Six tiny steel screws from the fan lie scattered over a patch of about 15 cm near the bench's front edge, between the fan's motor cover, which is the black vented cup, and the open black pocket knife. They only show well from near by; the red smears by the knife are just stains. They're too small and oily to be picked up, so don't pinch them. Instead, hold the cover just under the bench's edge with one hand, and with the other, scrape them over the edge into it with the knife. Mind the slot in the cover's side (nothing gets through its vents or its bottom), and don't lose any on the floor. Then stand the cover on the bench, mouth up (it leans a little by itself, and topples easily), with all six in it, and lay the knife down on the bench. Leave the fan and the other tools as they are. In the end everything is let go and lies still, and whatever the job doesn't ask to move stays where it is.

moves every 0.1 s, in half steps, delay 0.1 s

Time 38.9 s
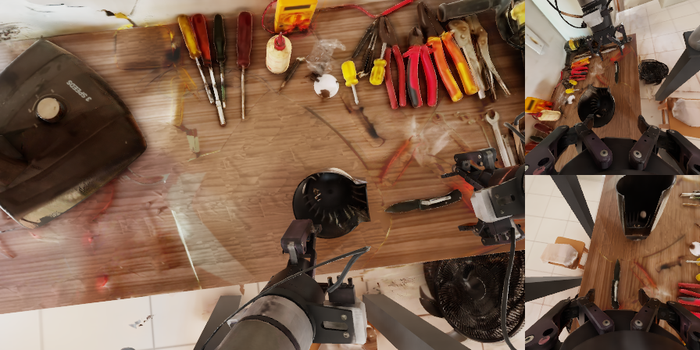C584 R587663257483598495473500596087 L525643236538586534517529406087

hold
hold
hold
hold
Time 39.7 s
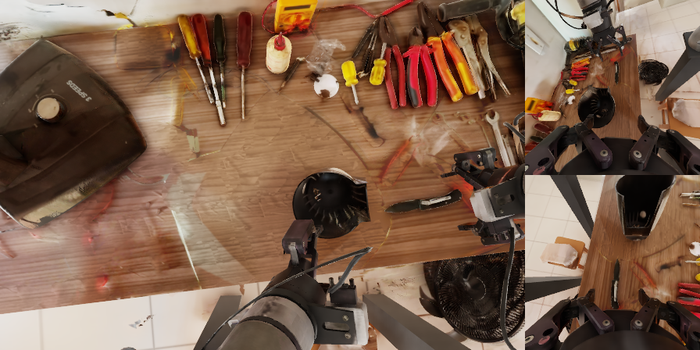C584 R587663258483598495473500596087 L525643236538586534517529406087

hold
hold
hold
hold
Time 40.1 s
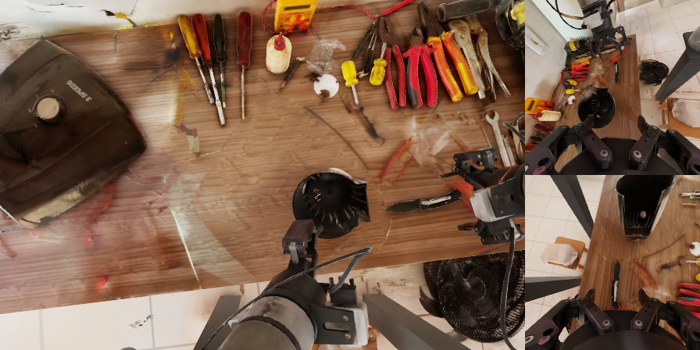C584 R587664258483598495473500596087 L525642236538586534517529406087

done
